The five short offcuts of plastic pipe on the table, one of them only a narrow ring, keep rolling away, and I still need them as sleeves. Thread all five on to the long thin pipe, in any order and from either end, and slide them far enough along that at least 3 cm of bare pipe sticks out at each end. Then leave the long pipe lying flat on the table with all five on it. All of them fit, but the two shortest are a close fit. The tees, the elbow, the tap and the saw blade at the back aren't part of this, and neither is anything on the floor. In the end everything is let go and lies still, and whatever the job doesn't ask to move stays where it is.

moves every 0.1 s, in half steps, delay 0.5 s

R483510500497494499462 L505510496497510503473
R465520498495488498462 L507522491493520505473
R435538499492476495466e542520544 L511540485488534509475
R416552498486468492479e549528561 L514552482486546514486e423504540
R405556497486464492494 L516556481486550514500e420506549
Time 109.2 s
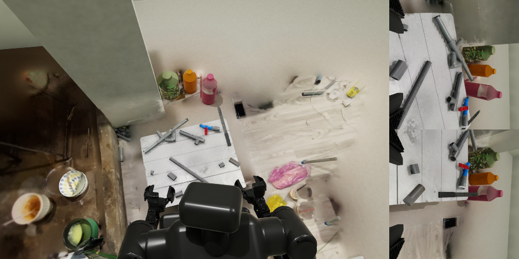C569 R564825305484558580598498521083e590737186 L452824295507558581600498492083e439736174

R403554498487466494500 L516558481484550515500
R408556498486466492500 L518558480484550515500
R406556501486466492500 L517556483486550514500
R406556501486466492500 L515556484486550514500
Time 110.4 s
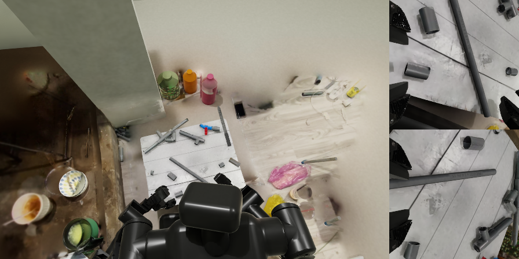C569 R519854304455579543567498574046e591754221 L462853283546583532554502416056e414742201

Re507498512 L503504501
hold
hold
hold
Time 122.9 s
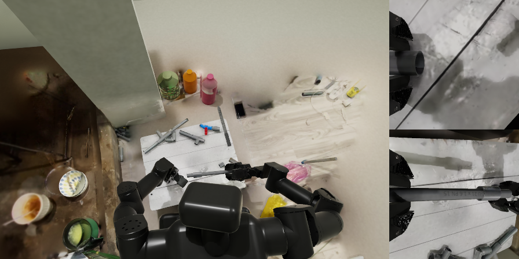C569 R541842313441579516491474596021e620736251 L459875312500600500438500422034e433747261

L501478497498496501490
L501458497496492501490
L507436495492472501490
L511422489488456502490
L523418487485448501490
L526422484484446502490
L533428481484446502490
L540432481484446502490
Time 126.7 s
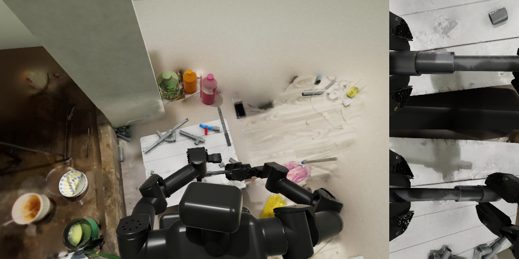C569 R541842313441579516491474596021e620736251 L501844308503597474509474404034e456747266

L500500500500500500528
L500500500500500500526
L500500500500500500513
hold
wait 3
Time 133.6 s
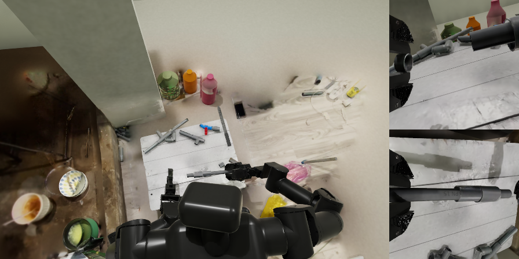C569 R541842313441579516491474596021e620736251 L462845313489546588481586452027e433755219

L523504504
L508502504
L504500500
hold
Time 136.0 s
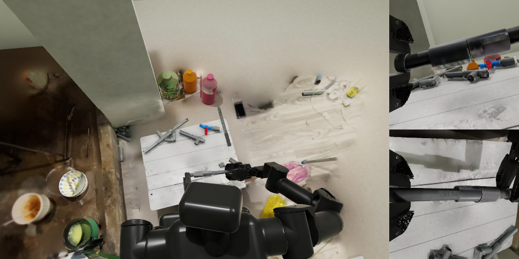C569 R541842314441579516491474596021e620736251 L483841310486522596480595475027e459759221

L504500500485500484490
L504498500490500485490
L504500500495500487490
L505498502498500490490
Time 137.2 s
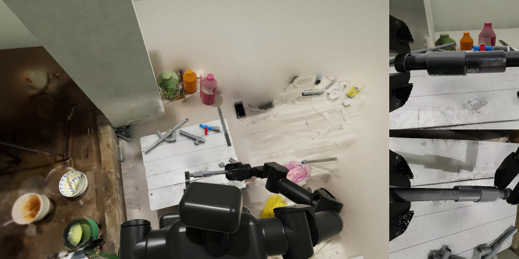C569 R541842313441579516491474596021e620736251 L484843310491547588502588453027e443758220

L544498503507500497500
L555500503
L551498504
L538500505
L516500503
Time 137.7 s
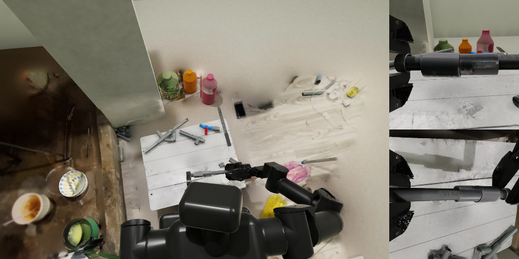C569 R541842314441579516491474596021e620736251 L488841310492540591503592460027e447759220

L507498502
hold
hold
hold
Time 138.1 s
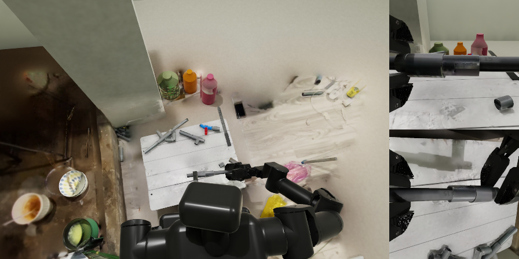C569 R541842313441579516491474596021e620736251 L496841311492540591504592460028e454759221

L501500502502500499528
L500500500500500500528
L500502500500500500523
L500500500500500500510
hold
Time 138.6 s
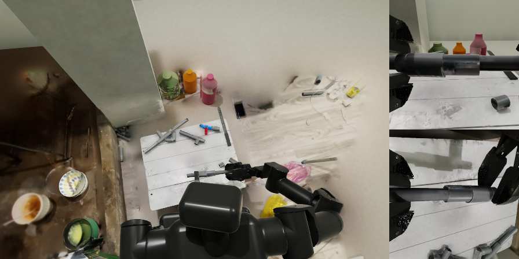C569 R541842313441579516491474596021e620736251 L498841311492540591504592460028e456759221

hold
hold
hold
L494496489
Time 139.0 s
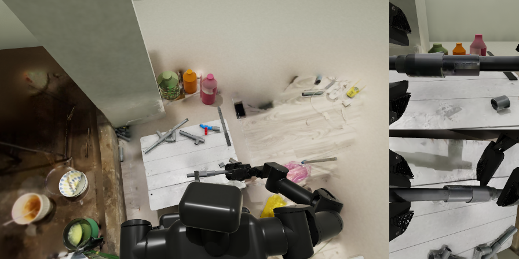C569 R541842313441579516491474596021e620736251 L498841311492539592504592461054e456759221

L485492478
L472484455497502499500
L463478441497504497500
R485500499497500499490 L465478447489518487494
R471500498495500498490 L473482461481530479494
R430496494489498500490 L472478483480536475495
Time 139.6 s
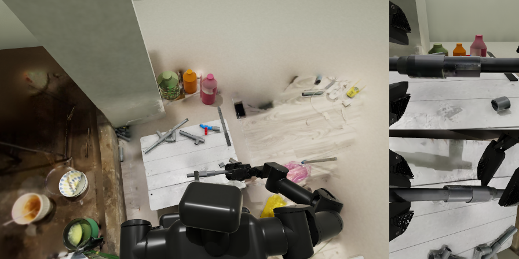C569 R541842313441579516491474596021e620736251 L497840309492539592504592461055e452759219

R403498492483500500490 L479478495477540472500
R385494490481500501490 L483482513478540470500
R388496491481498501490 L488488524478540470500
R393496493481498501490 L497500531483534477500
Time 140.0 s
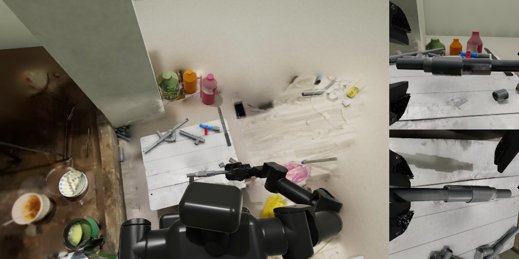C569 R538842313442580514491476597021e618738252 L490837299506547588507588453052e433754215

R400500495480500499490 L500510534485528482500
R435502497487500499490 L507514525492514490500
R463500499494500500490 L500510523
R494504502 L507506508
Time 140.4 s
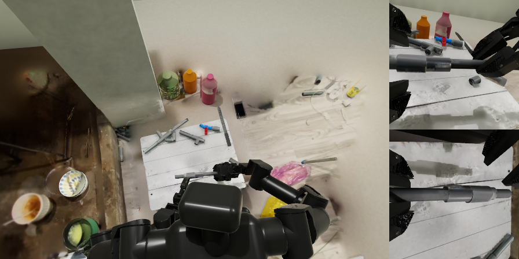C569 R518842311442581503491490599021e607745257 L490834299542556571509576435050e410743221

L503502503
hold
hold
hold
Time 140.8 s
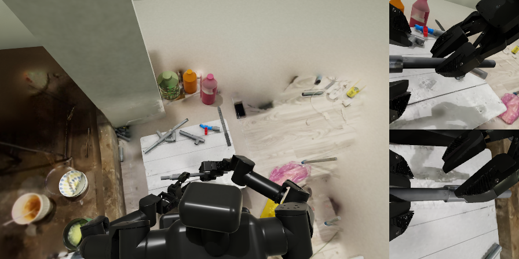C569 R503842310442581495491499600021e596749261 L490836304554556562507571430050e404739228

hold
L507508506
L514514514
L522522524500502500500
L526526531
L521520528
L516514520
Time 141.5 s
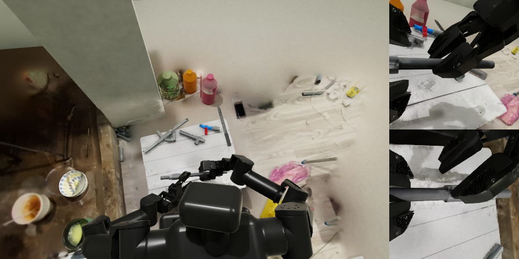C569 R503842310442581495491500600021e595749262 L491837305554556562507571430050e406741229

L505508509501500502460
L503502501501500502460
L501500497500502500460
L504498499499502498477
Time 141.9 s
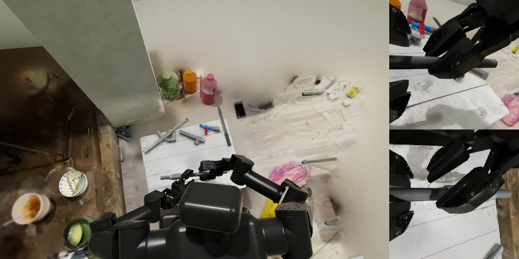C569 R503842310442581495491500600021e595749262 L496841310555556562506571430050e411744232

L502498499500500500481
L502498499500500500481
L502498499502500499481
hold
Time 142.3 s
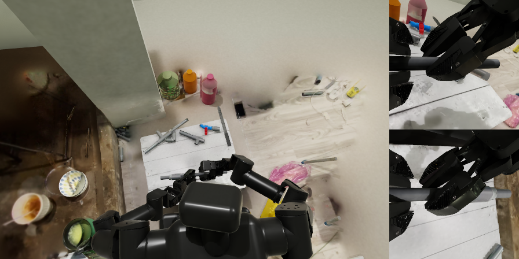C569 R503842310442581495491500600021e595749262 L496843311554557562506571430021e413746233

hold
hold
hold
hold
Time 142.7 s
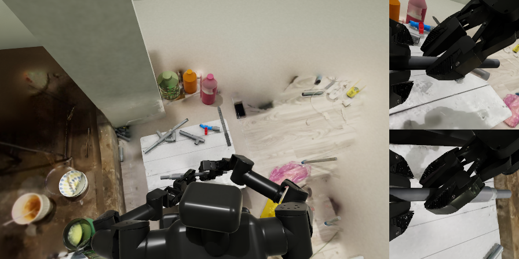C569 R503842310442581495491500600021e595749262 L496843311554557562506571430021e413746233

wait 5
R500500500500500500532
R500500500500500500532
R500500500500500500528
R500500500500500500513
hold
hold
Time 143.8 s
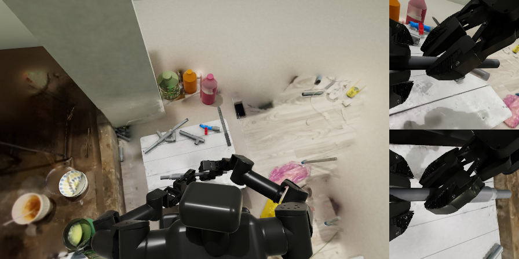C569 R503842310442581495491500600023e595749262 L496842311555556562506572430021e413746233

hold
hold
R506490500
R513482501
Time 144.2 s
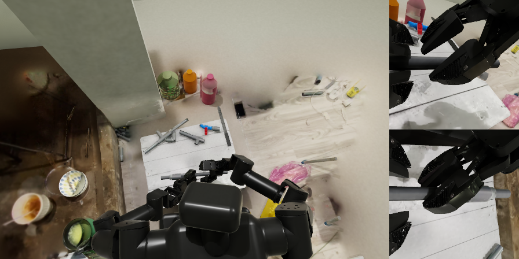C569 R503842310442581495491500600051e596749262 L496842311555556562506572430021e413746233

R536466506501500497500
R552454508
R574466519508492488500 L495500504496500500490
R589486526513486478500 L491500505491500499490
R594506535515482471500 L475498520482500498490
R593520536517480466500 L465498526473500497490
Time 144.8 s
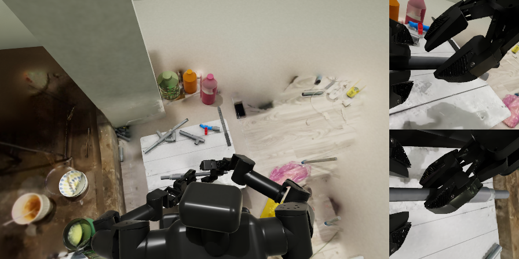C569 R506839310443582495491500600051e599747262 L496842311555556562506572430021e413746233

R588538540519478465500 L453494539471498496490
R582552542517478466500 L453494539469498497490
R560568546516478464500 L447498541467498497490
R537580548516478464500 L447498541467498497490
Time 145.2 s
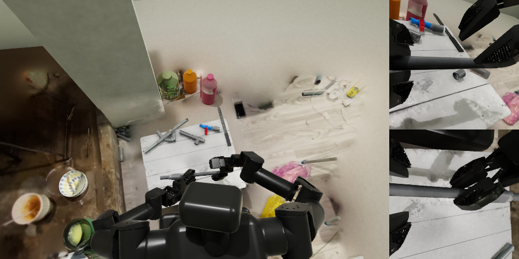C569 R523835314455589497482494598051e607742264 L495843311556561557506565424021e411744235

R511580534513482472500 L451496540470498499490
R505576526512488474500 L457496538473498497490
R500550513507492485500 L476496528484500497490
R502528506502498495500 L487498518494500500490
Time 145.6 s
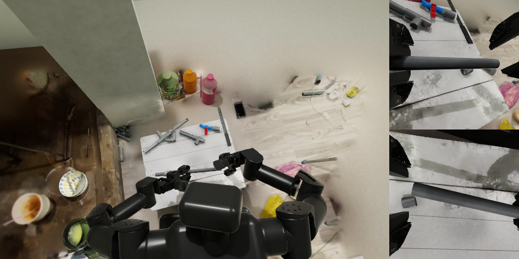C569 R539845324479598504464488593051e605741269 L486843316557572540508544411021e408741240

R510512509 L500500504
R503504503
hold
hold
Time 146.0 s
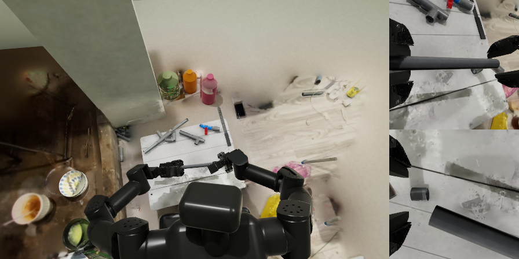C569 R538859328494599510453488587051e593744274 L477843322558577527509527404021e408739246

hold
hold
hold
R501510502
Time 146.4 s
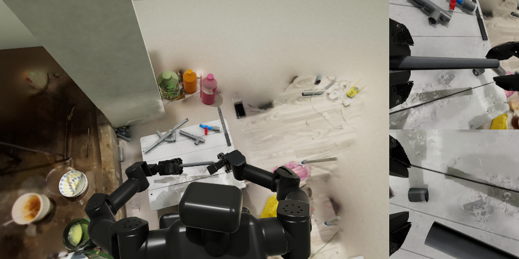C569 R539861329494599511453488587051e590745274 L477843323558577526509526404021e409739247

R500518504
R500536504
R498548507
R503552503
R506546504
R508532504
R506520504
R505508502499498498460
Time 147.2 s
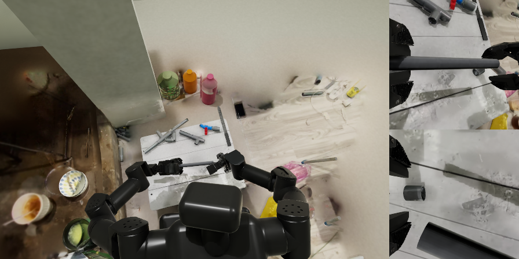C569 R538867330493599511453487587051e585746275 L477843323558577526508526404021e409739248

R503502501499498498460
R501500502500500500460
R500502500500500500474
R499502498500500500474
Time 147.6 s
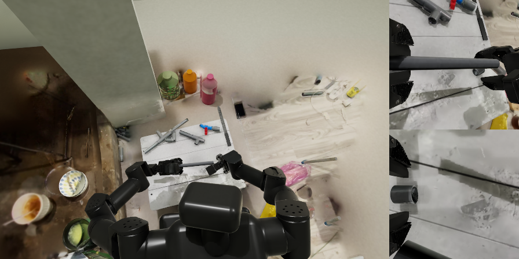C569 R539874331494599511453487588051e578747276 L477843323558577526508526404021e409739248

R501500497500500500474
hold
hold
hold
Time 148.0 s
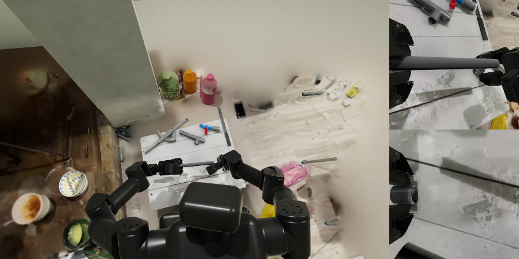C569 R539874331494599511453487587027e577747276 L477843323558577526508526404021e409739248

hold
R502484499504500499490
R500468500508500499490
R495454498526502505490
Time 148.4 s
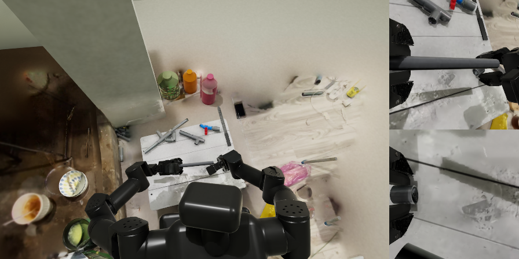C569 R539874331494599511453487587027e578747276 L477843323558577526508526404021e409739248

R490446497541504508490
R492450486546506508490
R485452484548506510490
R492456486548506510490
R496460484548508508490
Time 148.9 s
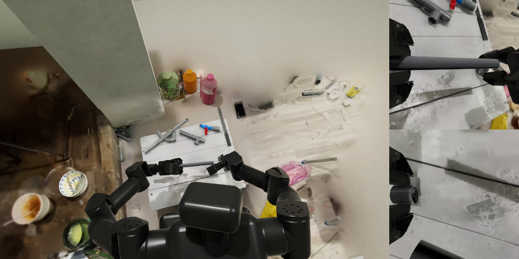C569 R540868333495598521454479586027e585748272 L477843323558577526508526404021e409739248

R500460487550508507490
R496460484550508507490
R501464485549508505490
R503464486549508505490
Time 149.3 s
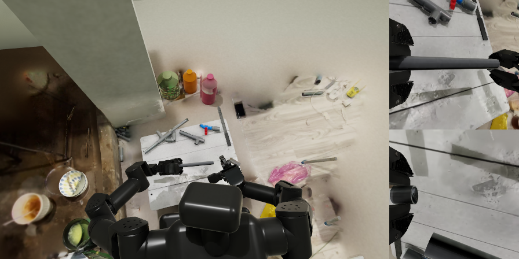C569 R540858333492585552459450576027e594750261 L477843323558577526508526404021e409739248

R499468485549508505490
R495472487549510505490
R482484487540508504490
R479496491530508501490
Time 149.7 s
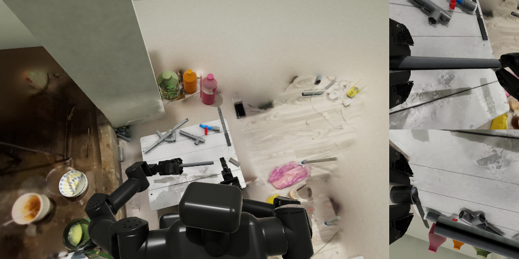C569 R538847332491555583466420549027e589755246 L477843323558577526508526404021e409739248

R483502494515506501490
R489506500
R498504501
R496500501
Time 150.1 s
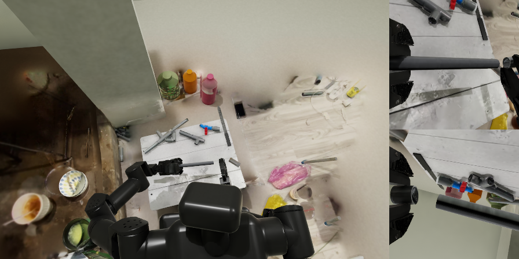C569 R535839330493521597473406519027e576759238 L477843323558577526508526404021e409739248

hold
hold
R495500504
R491498504
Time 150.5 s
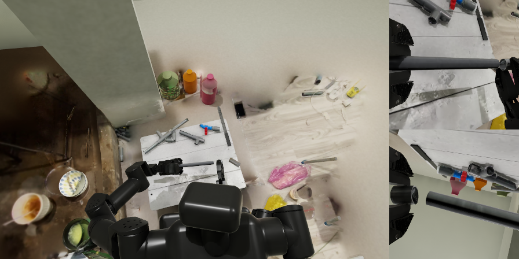C569 R532839329496515599473404513027e565759238 L477843323558577526508526404021e409739248

R482496504
R481498505
R480498503501498497490
R484500502
R485500499
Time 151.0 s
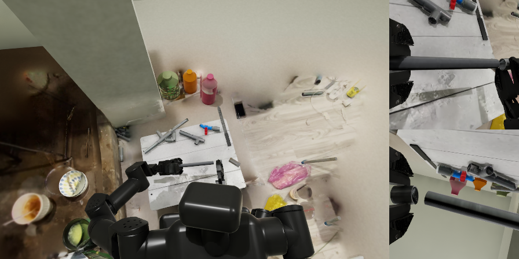C569 R532839330496515599474404513027e564759239 L477843323558577526508526404021e409739248

R484498502
R485498501498500501490
R488500502496500501490
R490502502491500504490
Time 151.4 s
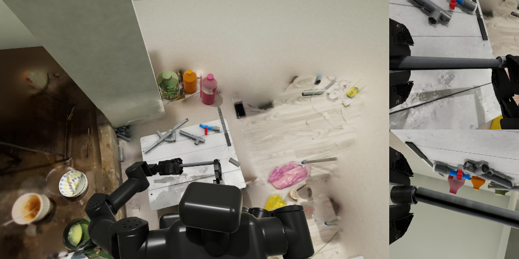C569 R528839330496515599473405513027e561759240 L477843323558577526508526404021e409739248

R492502501489502504490
R491500499486502508490
R490502497482502509490
R489500498480502510490
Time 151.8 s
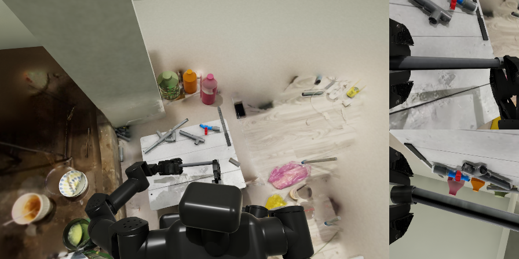C569 R527840330497516599473405515027e561759242 L476843323557578526509526404021e409739248

R489500498479502512490e542498521
R490498502479502512490e544496526
R491496504479502512490
R488496502484502515490
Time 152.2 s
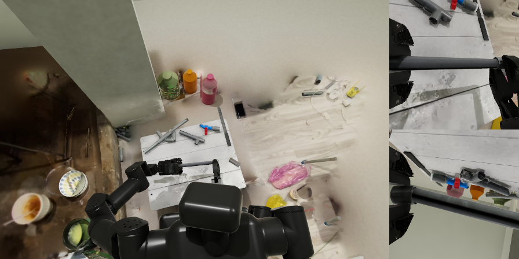C569 R527841330498526597476406525027e566759243 L476843323557578526509526404021e409739248

R490496502489500515490
R492498501493500511490
R496498501497500510490
R494498502
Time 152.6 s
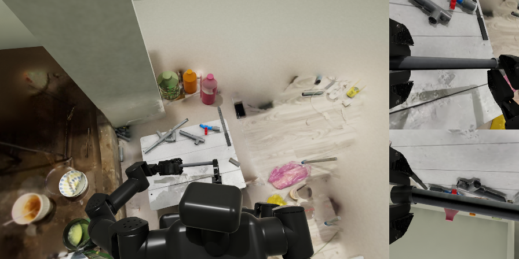C569 R526842329498543590485411542027e575758245 L477843323558577526508526404021e409739248

hold
hold
hold
R496498500503500501507
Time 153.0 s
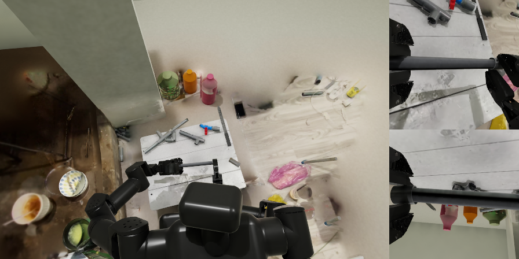C569 R525842329494548588492412547027e580758246 L477843323558577526508526404021e409739248

R492496501505500502500
R483494500510500505500
R478494498513500506500
R468498495510500505500
R462500495
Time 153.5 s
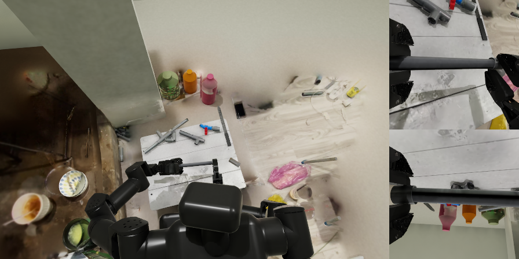C569 R525842329494547588493412547027e580758246 L477843323558577526509526404021e409739248

R454502496
R452500497
R463500497
R474500499
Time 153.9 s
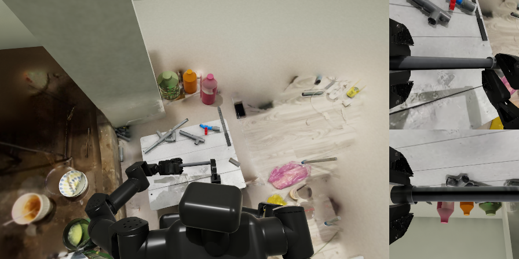C569 R520841329492540591496408540027e575758244 L477843323558577526509526404021e409739248

R489502500
R496500501
Re502498510
hold
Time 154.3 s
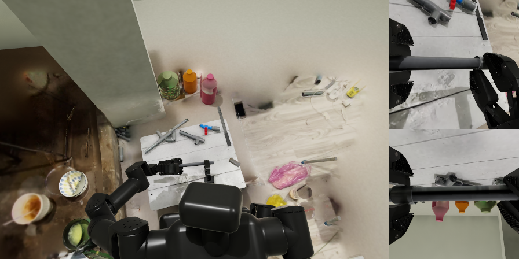C569 R511841328492540591497408540028e568759244 L477843323558577526509526404021e409739248

hold
hold
hold
R500500500502500499528
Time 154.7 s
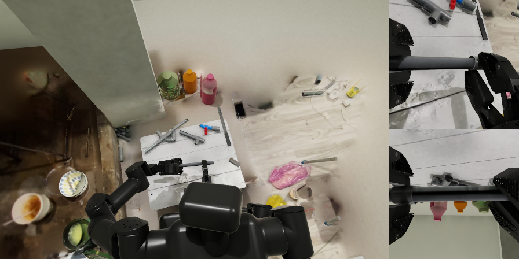C569 R510841328493540591497408540028e565759244 L477843323558577526508526404021e409739248

R500500500500500500528
R500502500500500500523
R500500500500500500509
hold
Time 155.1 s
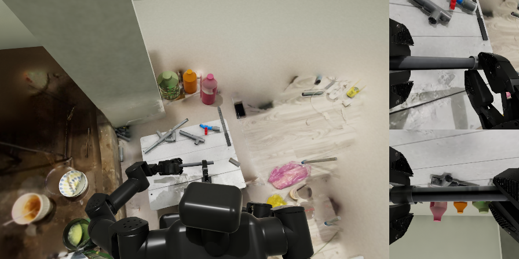C569 R509841328492540591496408540028e565759245 L477843323558577526509526404021e409739248

hold
hold
hold
R507498491
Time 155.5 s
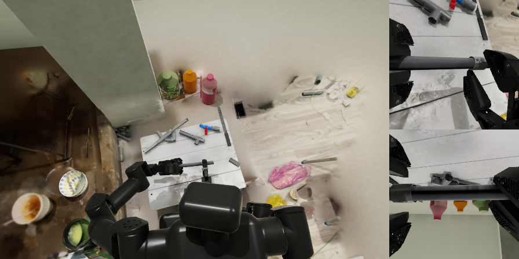C569 R510841328492539592496408539055e566759245 L477843323558577526508526404021e409739248

R516492481
R539492462496500501500
R551492449495500504500
R569510461482504513500
R575526483469508525500
R583526510463512531500
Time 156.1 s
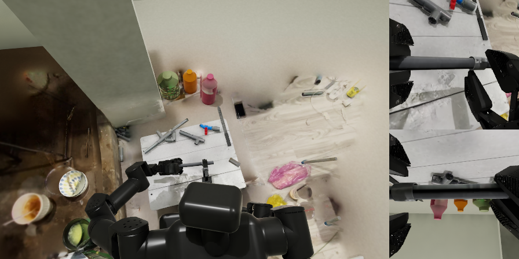C569 R511840327493539592496408539055e569759244 L477843323558577526508526404021e409739248

R579526517460514534500
R579522524461514534500
R583522527461514532500
R585522528461514532500
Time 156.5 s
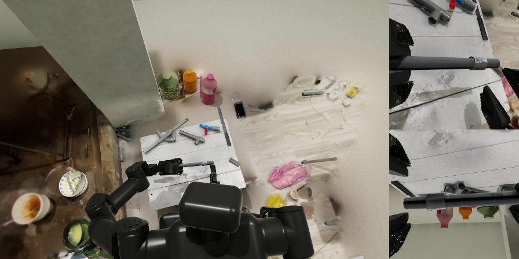C569 R525843320491550586505414551055e585757241 L477843323558577526508526404021e409739248

R587520532461514532500
R589524533461514532500
R593528536462516529500
R577534535467514525500
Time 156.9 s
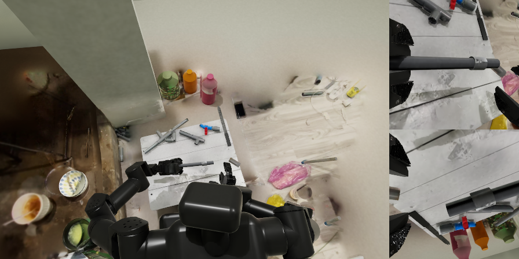C569 R539849322485570570526435571055e602751243 L477843323558577526508526404021e409739248

R559540533474512521500
R531532525486506509500
R513522517
R498510505
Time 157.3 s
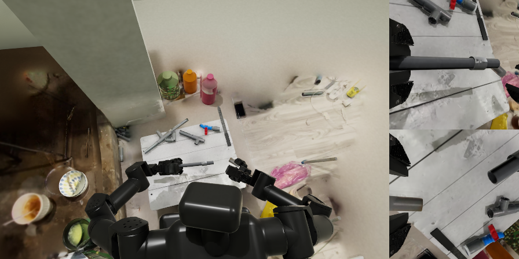C569 R557855326470584545548473584055e613743248 L477843323558577526508526404021e409739248

R499506498
hold
hold
hold
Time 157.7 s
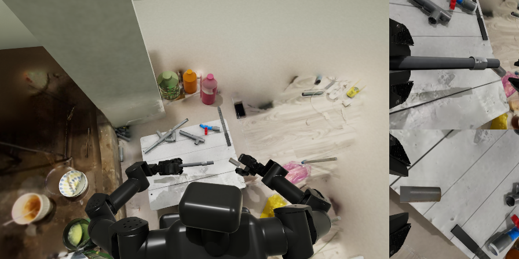C569 R564861331464586536553487584055e612743253 L477843323558577526508526404021e409739248

hold
R494510502498500501500
R491516505
R486530514
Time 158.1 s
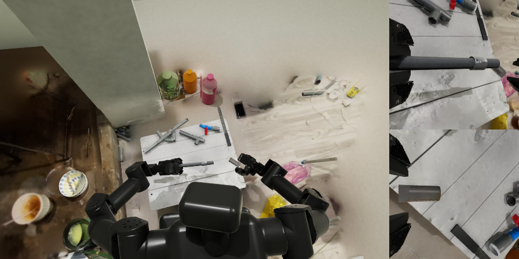C569 R564862331464586536553487584055e610744254 L477843323558577526508526404021e409739248

R484542519
R485544516
R491540516
R498528511
R498518507
R503510503500502500460
